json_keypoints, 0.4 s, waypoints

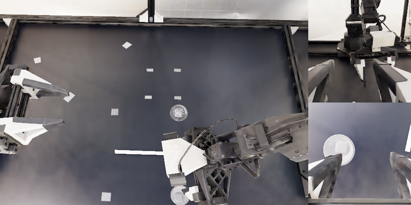R -61 -89 69, -8 42 -90, 99 17 -1, 57. L 3 135 264, 0 -100 8, -100 0 0, 47. Camera -196 -31 697, 44 1 -90, 3 -100 0
{"right": {"points": [-51.6, -139.3, 177.7, -99.3, -95.5, 69.5, -23.2, -82.3, 68.9]}, "left": {"points": [2.7, 255.0, 255.1, -30.8, 135.4, 264.6, 36.2, 135.4, 264.4]}}

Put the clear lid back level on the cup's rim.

{"right": {"points": [92.1, -138.0, 152.1, 66.9, -77.7, 44.2, 142.3, -97.8, 43.6]}, "left": {"points": [2.8, 255.0, 255.2, -31.2, 135.4, 264.7, 36.7, 135.4, 264.5]}}
